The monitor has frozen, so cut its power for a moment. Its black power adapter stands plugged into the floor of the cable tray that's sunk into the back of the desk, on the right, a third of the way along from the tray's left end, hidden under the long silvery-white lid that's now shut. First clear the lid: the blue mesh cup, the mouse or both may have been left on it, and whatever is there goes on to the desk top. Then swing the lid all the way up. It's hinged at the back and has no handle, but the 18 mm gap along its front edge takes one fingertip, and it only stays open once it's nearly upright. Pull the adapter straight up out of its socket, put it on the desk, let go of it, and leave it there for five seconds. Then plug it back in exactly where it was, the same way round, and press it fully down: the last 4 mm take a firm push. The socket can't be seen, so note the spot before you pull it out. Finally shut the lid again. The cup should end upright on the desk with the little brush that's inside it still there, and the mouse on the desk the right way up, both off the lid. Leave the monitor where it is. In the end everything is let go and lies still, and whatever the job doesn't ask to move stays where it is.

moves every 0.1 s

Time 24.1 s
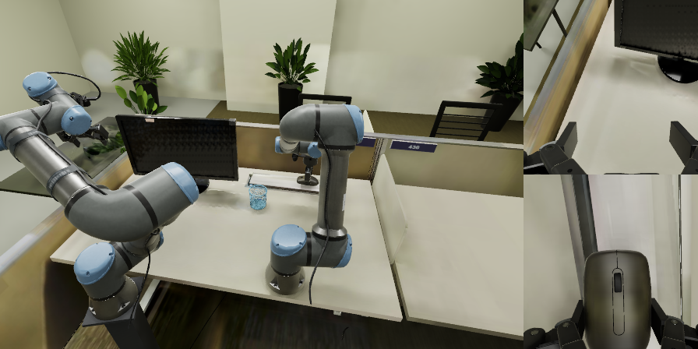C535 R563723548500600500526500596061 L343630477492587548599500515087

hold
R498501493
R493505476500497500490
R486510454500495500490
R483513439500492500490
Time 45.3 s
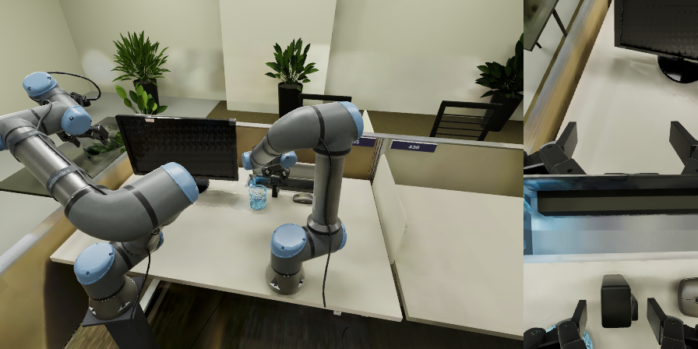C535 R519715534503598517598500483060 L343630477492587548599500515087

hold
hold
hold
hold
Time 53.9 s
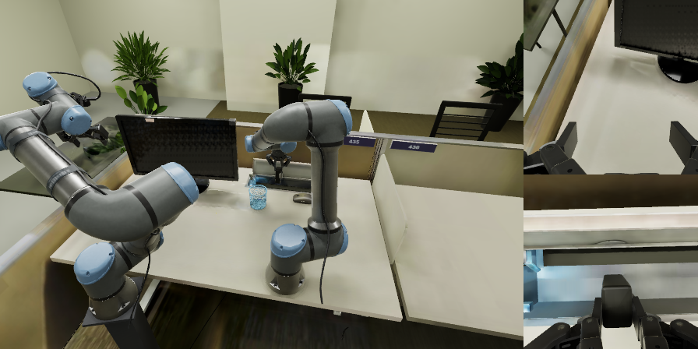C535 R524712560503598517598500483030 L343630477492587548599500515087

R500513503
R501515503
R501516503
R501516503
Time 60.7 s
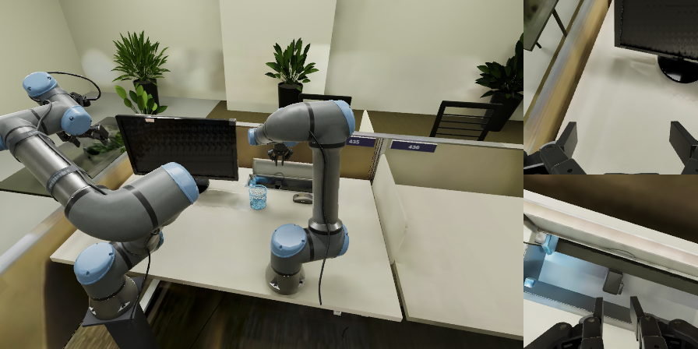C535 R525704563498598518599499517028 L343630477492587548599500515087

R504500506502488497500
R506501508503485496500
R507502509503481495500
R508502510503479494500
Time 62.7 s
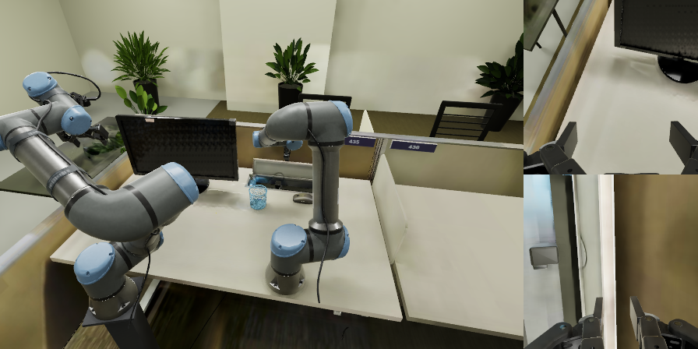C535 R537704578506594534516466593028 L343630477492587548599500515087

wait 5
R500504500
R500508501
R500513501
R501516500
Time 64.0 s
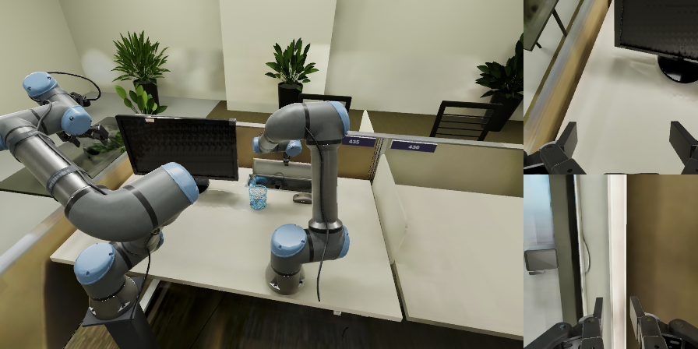C535 R537712578506594534516466593028 L343630477492587548599500515087

R498508488
R498504486
R498502483
R498501484
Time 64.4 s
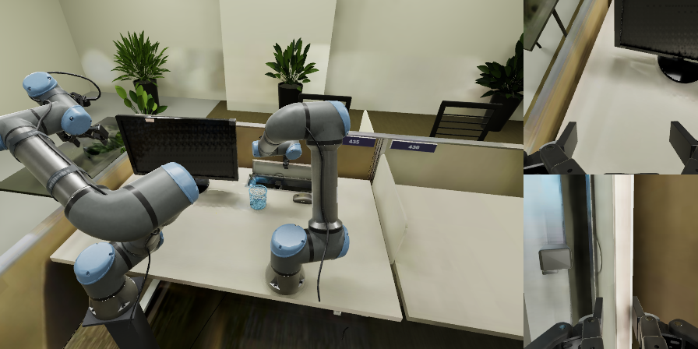C535 R536714573506594533516466593028 L343630477492587548599500515087

R497502484
R497502485
R497504485501500500500
R498504485502500500500
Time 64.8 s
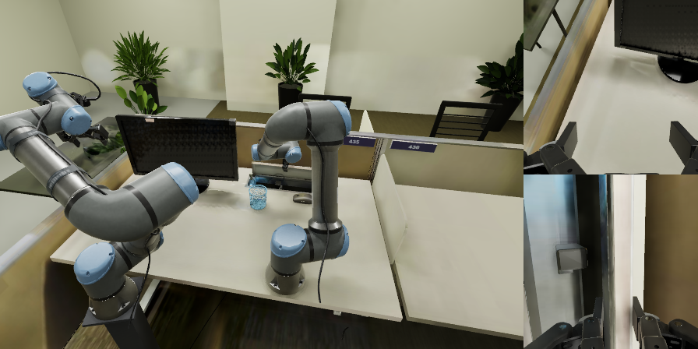C535 R535715568506594534516466593028 L343630477492587548599500515087

R498505485503500500500
R498506486503500500500
R498507487503500499500
R498507487503500499500
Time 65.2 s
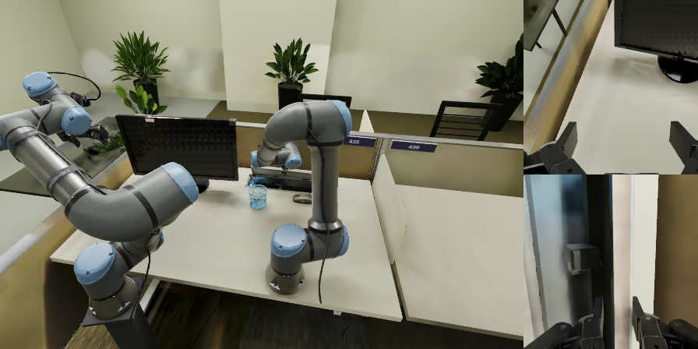C535 R534718563506593537516462591028 L343630477492587548599500515087

R498508488504500499500
R498510489504500500500
R499511490505500500500
R499513490504501499500
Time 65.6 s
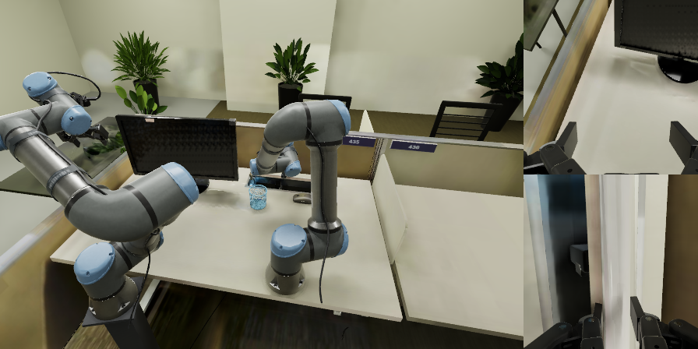C535 R534721560507590542515457589028 L343630477492587548599500515087

R499513490505501499500
R498513491505500499500
R499514492504500500500
R499514493503500499500
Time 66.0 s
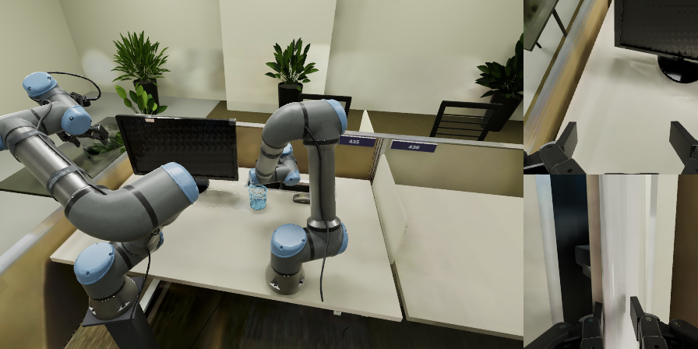C535 R533726557508588547515452586028 L343630477492587548599500515087

R500514493
R499513493502500499500
R499509492
R498505490
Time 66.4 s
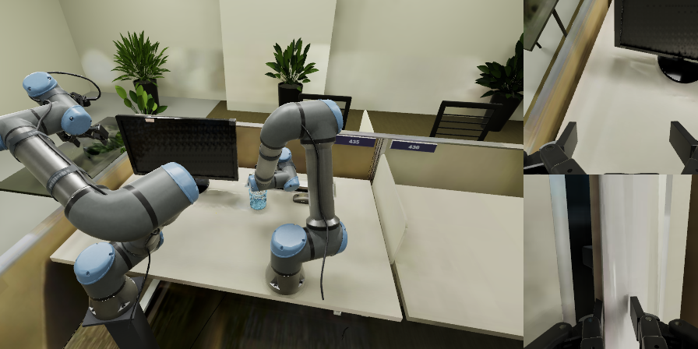C535 R533730554509587549515450585028 L343630477492587548599500515087

R499499489
R499496489
R498484488
R498474486
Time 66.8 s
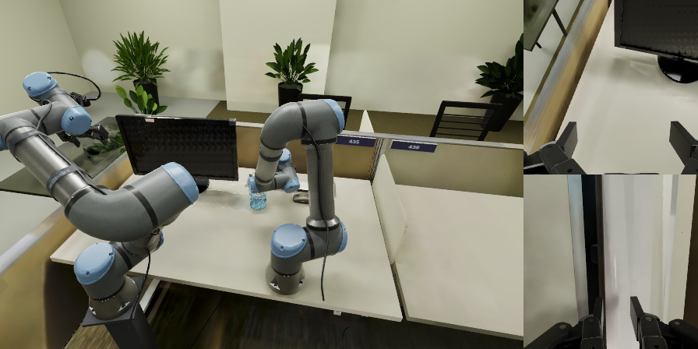C535 R532727550509587549515450585028 L343630477492587548599500515087

R498457485499500501500
R498450485497500501500
R497450487496500501513
R497456489496500501513
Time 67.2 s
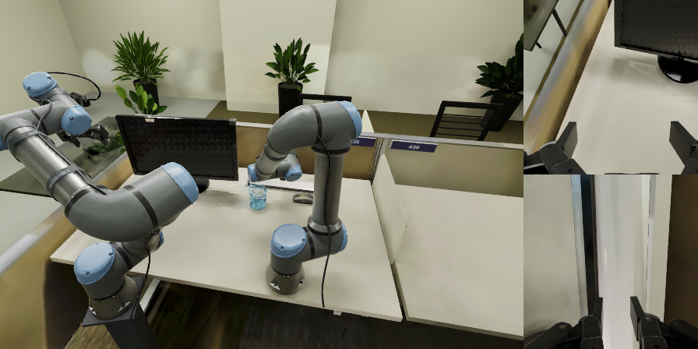C535 R531711545508589546515454587033 L343630477492587548599500515087

R498465490497500501530
R498468490497500501519
R498470490498500501534
R498469490497500501523
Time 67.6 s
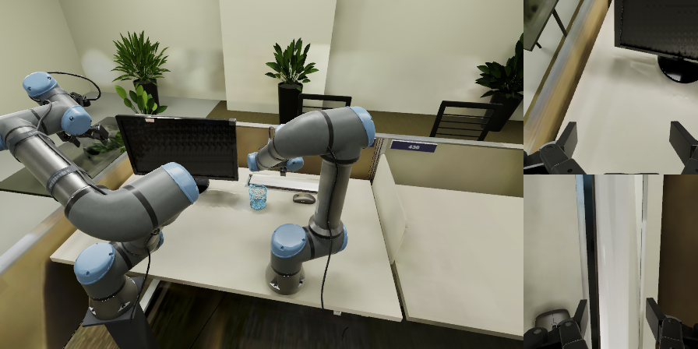C535 R531699542507590542515457589063 L343630477492587548599500515087

R498472491498500501529
R498475492497500501519
R499486495499500501512
R499493498
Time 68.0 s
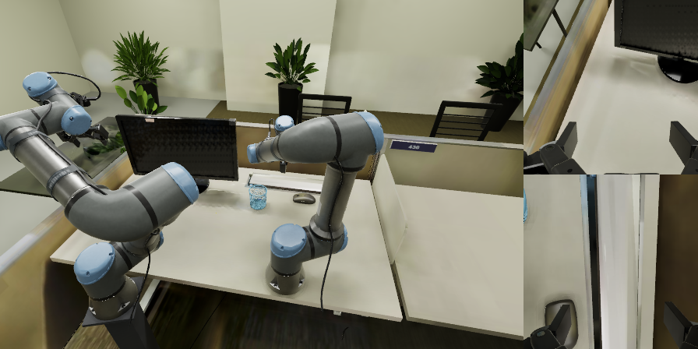C535 R530692539506591540515459590087 L343630477492587548599500515087

hold
hold
hold
hold
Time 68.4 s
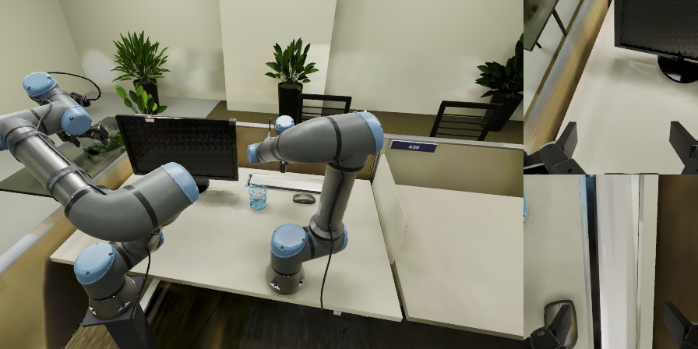C535 R530692539506591540516459590087 L343630477492587548599500515087

hold
hold
hold
hold
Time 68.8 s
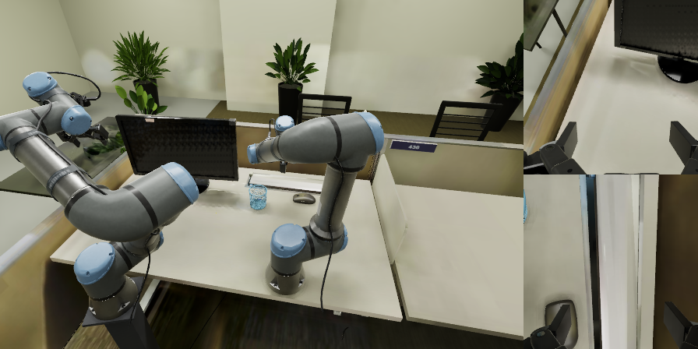C535 R530692539506591540516459590087 L343630477492587548599500515087

hold
hold
hold
hold
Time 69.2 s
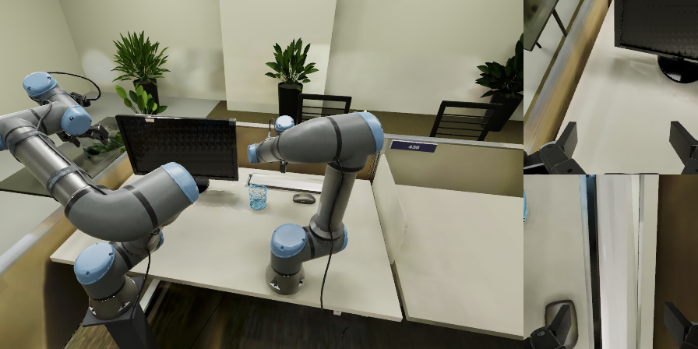C535 R530692539506591540516459590087 L343630477492587548599500515087

done
